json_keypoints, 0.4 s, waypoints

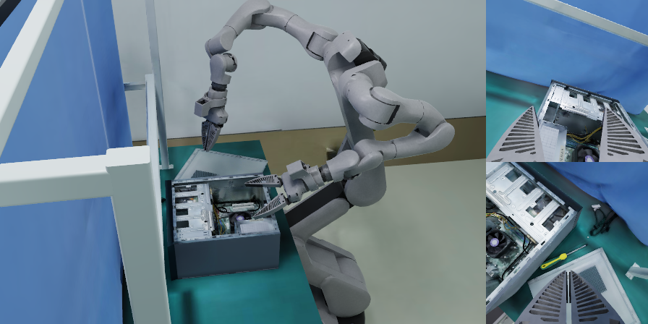R 483 -103 238, 21 14 -97, 69 -72 5, 4. L 351 259 258, 93 -1 -37, 10 -95 29, 119. Camera 511 1573 1314, -8 -82 -56, -100 10 0
{"right": {"points": [458.0, -119.6, 354.4, 475.2, -94.5, 237.8, 491.6, -111.5, 238.9]}, "left": {"points": [239.4, 260.6, 302.0, 358.1, 193.2, 277.9, 343.6, 325.0, 237.2]}}

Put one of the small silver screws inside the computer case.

{"right": {"points": [404.3, -14.8, 346.4, 404.0, 7.2, 228.0, 423.2, 1.6, 228.7]}}
